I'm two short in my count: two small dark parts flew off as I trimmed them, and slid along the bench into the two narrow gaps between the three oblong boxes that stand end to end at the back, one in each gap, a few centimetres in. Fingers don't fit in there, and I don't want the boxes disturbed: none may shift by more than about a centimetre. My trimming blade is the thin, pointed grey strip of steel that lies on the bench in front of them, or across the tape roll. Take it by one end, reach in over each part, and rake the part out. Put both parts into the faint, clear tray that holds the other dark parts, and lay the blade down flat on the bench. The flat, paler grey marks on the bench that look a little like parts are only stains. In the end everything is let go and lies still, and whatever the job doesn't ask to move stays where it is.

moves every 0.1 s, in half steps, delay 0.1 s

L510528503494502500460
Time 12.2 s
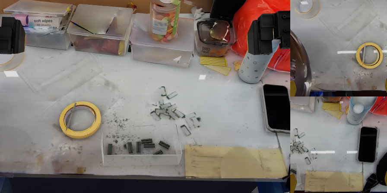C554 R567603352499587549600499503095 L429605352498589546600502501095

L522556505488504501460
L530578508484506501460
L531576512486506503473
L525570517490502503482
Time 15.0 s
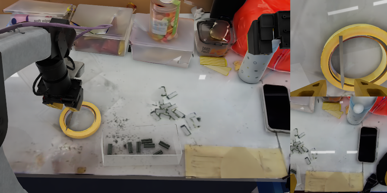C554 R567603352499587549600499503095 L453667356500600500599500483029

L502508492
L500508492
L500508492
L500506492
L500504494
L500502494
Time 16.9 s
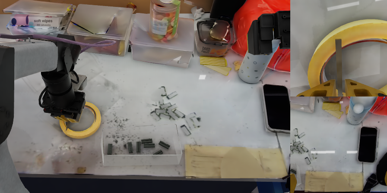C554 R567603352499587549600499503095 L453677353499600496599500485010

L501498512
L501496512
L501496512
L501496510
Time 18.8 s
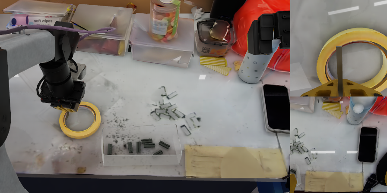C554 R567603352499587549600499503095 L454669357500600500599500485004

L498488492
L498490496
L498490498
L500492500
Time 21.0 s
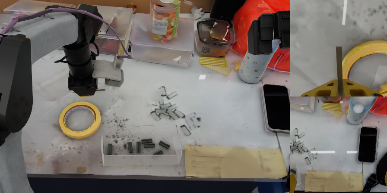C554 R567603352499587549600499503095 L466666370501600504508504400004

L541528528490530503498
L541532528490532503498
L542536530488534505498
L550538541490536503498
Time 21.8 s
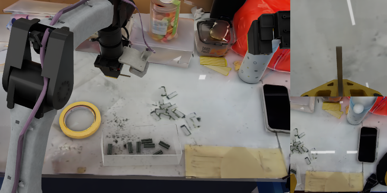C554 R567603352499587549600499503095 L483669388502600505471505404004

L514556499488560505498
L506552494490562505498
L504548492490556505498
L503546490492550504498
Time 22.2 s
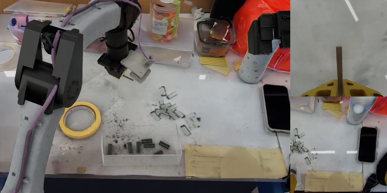C554 R567603352499587549600499503095 L485673390501600503446503416004

L503548490492534504498
L503550490492522504498
L503550488492512504498
L501550486490508503498
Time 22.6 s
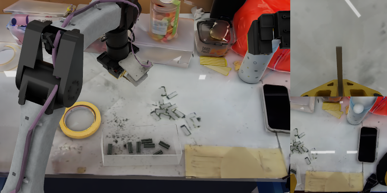C554 R567603352499587549600499503095 L486674390502600504434504425004

L501548482490506503516
L499548480488504505516
L499548480488504505513
L499546482488504505500
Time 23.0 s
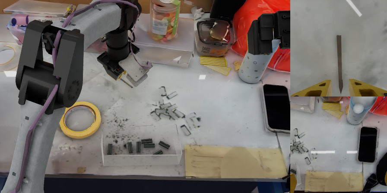C554 R567603352499587549600499503095 L486674391502600504433504426018

L499540482490502503500
L497526488492502504500
L498486494
L498460498
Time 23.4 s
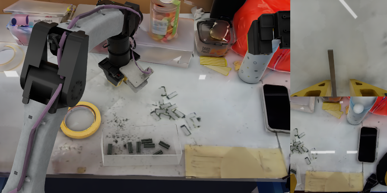C554 R567603352499587549600499503095 L486679389500600500432500427019

L513444483498484500510
L530434472500466500510
L542438454502454500505
L547432452504450498500
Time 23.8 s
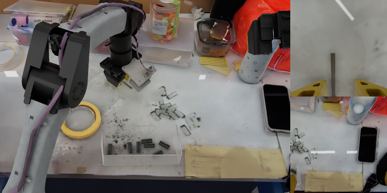C554 R567603352499587549600499503095 L488677386498600497437497423028

L538432460508454496500
L528436471508450496500
L519446477506450496500
L517452483506454496500
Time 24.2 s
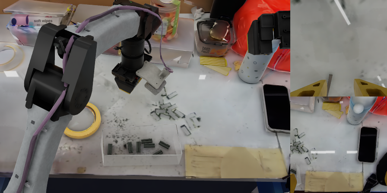C554 R567603352499587549600499503095 L495673379498600497453496412028

L511456487506466496500
L506456492506442496500
L502454498508414496500
L500456502508378498500
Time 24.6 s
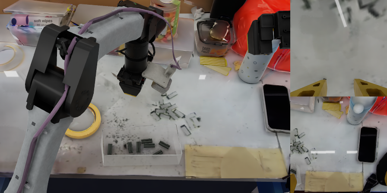C554 R567603352499587549600499503095 L496672376497600496472496404028

L500456502508356498500
L502456504510342499500
L502456506510334499500
L502456506510330499500
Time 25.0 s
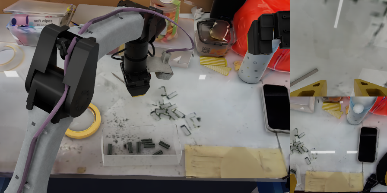C554 R567603352499587549600499503095 L496672376497600495536497407028

L502456506510328499500
L504456508512326499500
L504456508512326499500
L504456508512338499500
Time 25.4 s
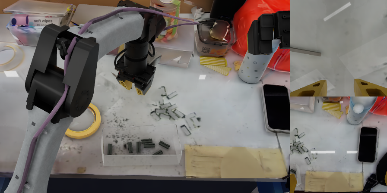C554 R567603352499587549600499503095 L496672375496600495592501460028

L502456508510350499500
L501458510526390501500
L501460512538424508500
L501460514549448517500
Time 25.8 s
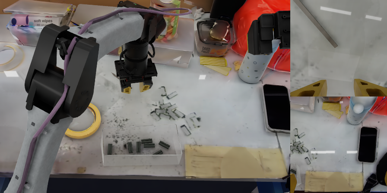C554 R567603352499587549600499503095 L496673374495600496597506523028

L505458526557462521500
L500458536561466521500
L492458542563468523500
L488458541565468523500
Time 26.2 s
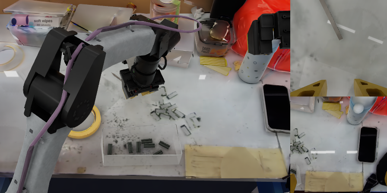C554 R567603352499587549600499503095 L497674372482598512591512539028

L488454541565470523500
L490452540565470523500
L492448540567470524500
L488452537567470526500
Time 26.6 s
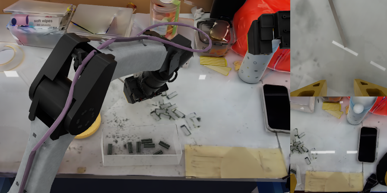C554 R567603352499587549600499503095 L497674374467589530585514551028

L484460531565472527500
L483470527561472529500
L481480523558472531500
L481484521556472531500
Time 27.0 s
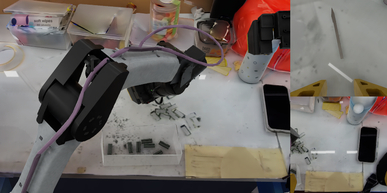C554 R567603352499587549600499503095 L498672376453574548578509562028

L483474523558472531500
L489462523549480521500
L489456521537488514500
L487454515524492509500
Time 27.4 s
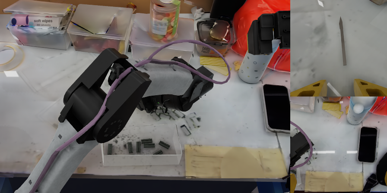C554 R567603352499587549600499503095 L497675377439558555570506571028

L491460516518496507500
L495464514514496505500
L495470514512498505500
L495474512510498505500
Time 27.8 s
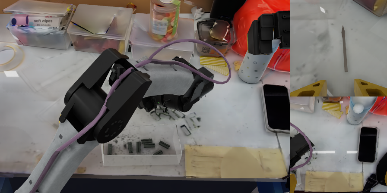C554 R567603352499587549600499503095 L496672378437554557568503573028

L496484508506500502500
L498492504
L500496502
hold
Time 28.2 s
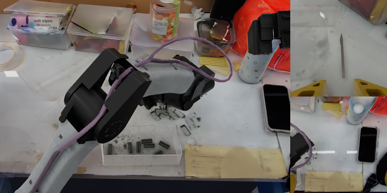C554 R567603352499587549600499503095 L496670379436550558568502573028

hold
L493510510500500500493
L487522519500500498493
L489522517
L481530519
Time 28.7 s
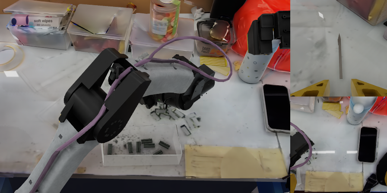C554 R567603352499587549600499503095 L496670380437550559568500573022

L481532519
L483536517
L485532513
L490534507
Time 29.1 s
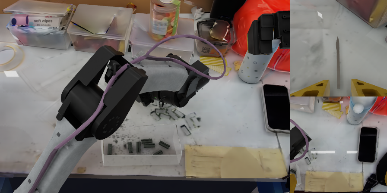C554 R567603352499587549600499503095 L494672383437551559568499573022

L492540502496500504500
L492540498496500506500
L490542497496500506500
L490540497
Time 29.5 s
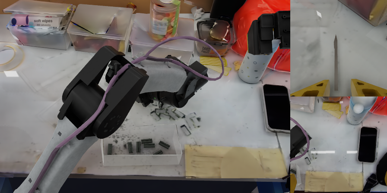C554 R567603352499587549600499503095 L494675384437551559568499573022

L492536498
L492532498496500504495
L490528497496500504495
L490524495
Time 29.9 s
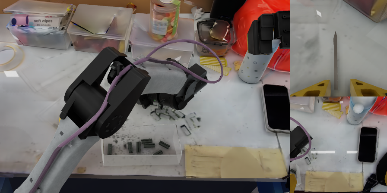C554 R567603352499587549600499503095 L494677384437550559568499573019

L490524495
L490522495
L492520498
L494514500496500502493
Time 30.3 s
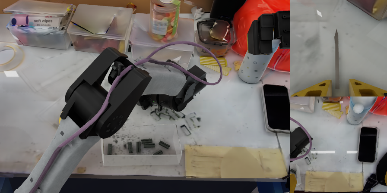C554 R567603352499587549600499503095 L493678384437550559568500573018

L496514498496498500493
L496514498
L498514496
L500514496494498496500
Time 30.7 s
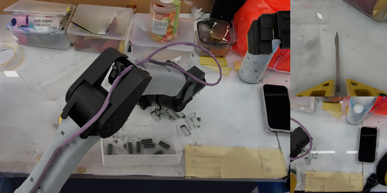C554 R567603352499587549600499503095 L493678384436548560569501573011

L500514494494498496500
L500512496494500496489
L500512496494500496489
L500514494494500496500
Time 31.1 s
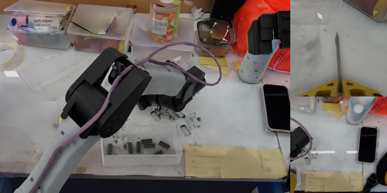C554 R567603352499587549600499503095 L492678384436548560568501573003

L500514494494500496500
L500512494494500496500
L500514494494500496498
L500512494494500496498
L500512494494500496498
L500512494494500496498
L500512494494500496498
L500512494494500496498
L500514494494500496498
L500514494494500496498
L498488494500500500498
L496464494504500506498
L494462494500514504498
L492458494498528502498
L496456498496542498498
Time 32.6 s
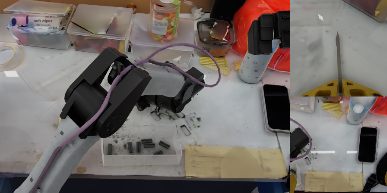C554 R567603352499587549600499503095 L490678383436547561570504571003

L509454511497548490498
L521452523501552486498
L527450527501554482498
L531450528501556482498
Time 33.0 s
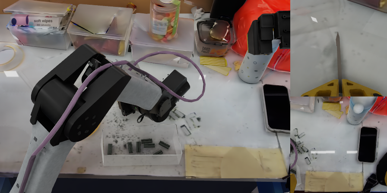C554 R567603352499587549600499503095 L485677379447551568582512555003

L535450528501558480498
L537450526501560480498
L537452522501562482498
L537452518499562482498
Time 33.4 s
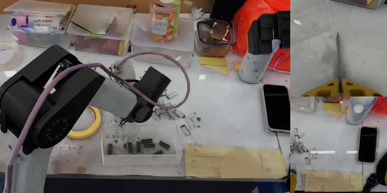C554 R567603352499587549600499503095 L483676380466557575593511535003

L535452516499562484498
L535452514499564484498
L536452510501564486498
L535454512501560486498
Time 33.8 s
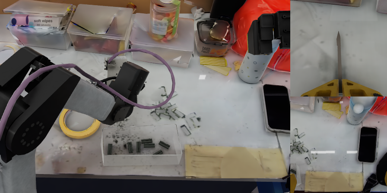C554 R567603352499587549600499503095 L481674381487563577599507511003

L535456514503556488498
L537460520505542488498
L535462520509530490498
L535462520508520492498
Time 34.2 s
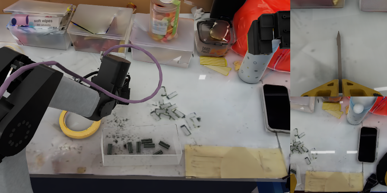C554 R567603352499587549600499503095 L482674383504566575600504491003

L533464524510514493498
L528464530510510495498
L522466533510506495498
L519466527510504495498
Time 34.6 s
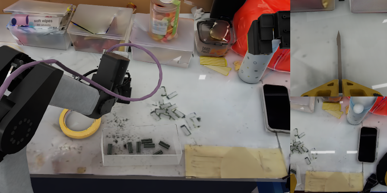C554 R567603352499587549600499503095 L484674384509566574599502486003

L517466521510504495498
L515464517510504495498
L515464517510504497498
L515464517510504497498
L515466517510502495498
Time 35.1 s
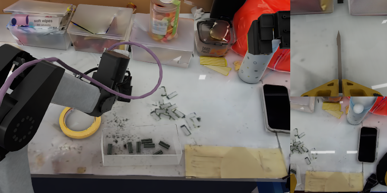C554 R567603352499587549600499503095 L484674385510566574599502485003

L515466515510502495498
L511466515510500497498
L509470515510500497498
L507472512508500496498
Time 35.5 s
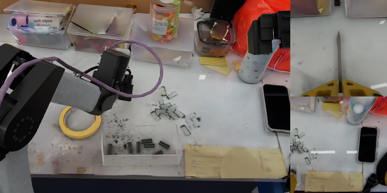C554 R567603352499587549600499503095 L485673386512566574599501484003

L504478508508500496498
L504480506506500498498
L502482504506500498498
L502484504
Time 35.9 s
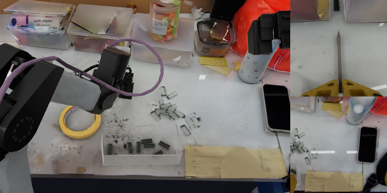C554 R567603352499587549600499503095 L486672387512565575599501483003

L500490504
hold
hold
hold
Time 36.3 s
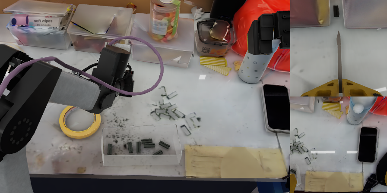C554 R567603352499587549600499503095 L486670387512563577599501483003

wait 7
L502506506496498500498
L503510512492498502498
L505508520490498501498
L503516520486498503498
L499532514482498505498
L493542510478498505498
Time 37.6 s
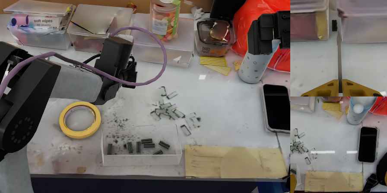C554 R567603352499587549600499503095 L488665392513561578599500484003

L491542518476498505498
L493538526476500505498
L498534542476500503498
L501536552476502503498
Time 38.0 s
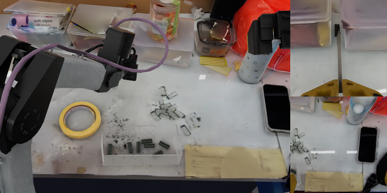C554 R567603352499587549600499503095 L488665398511565575599501485003

L503542554476502503498
L503548548476504505498
L503560522478504505498
L502568502478504505498
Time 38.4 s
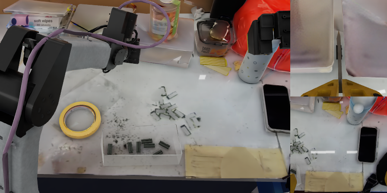C554 R567603352499587549600499503095 L490664410510567573599500486003

L501576488482504503498
L501576490484504501498
L501564490488502501498
L501552490490502499498
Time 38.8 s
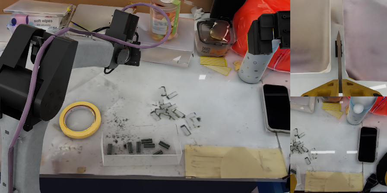C554 R567603352499587549600499503095 L490670410510571570599501485003

L501542480492502500498
L502542468492502500498
L499546448490502501498
L495538436490502499498
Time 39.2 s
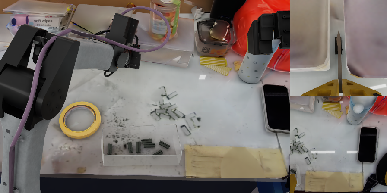C554 R567603352499587549600499503095 L489672409510571570599501485003

L492530419490502501498
L493530407488502501498
L493530405488500501498
L491528407488500501498
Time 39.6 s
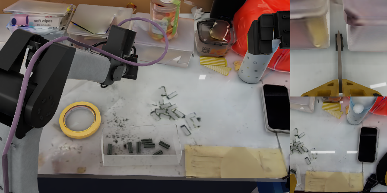C554 R567603352499587549600499503095 L488673400510570570599501484003

R477516511500502500460 L490528419490498501498
R457534524498502500460 L490528429490498501498
R440548533498504500460 L491526439490498501498
R456534528502508500478 L491526449490498501498
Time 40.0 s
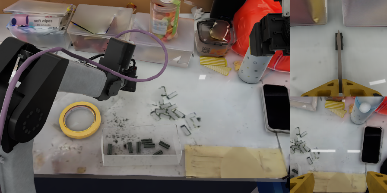C554 R562607353498588547600500506051 L488673390511570570599501484003

R462532532504514500487 L491526451490498501498
R460534538504514498500 L491526451490498501498
R446544541502512498500 L491526447490498501498
R460538536502512500500 L492526454488500501498
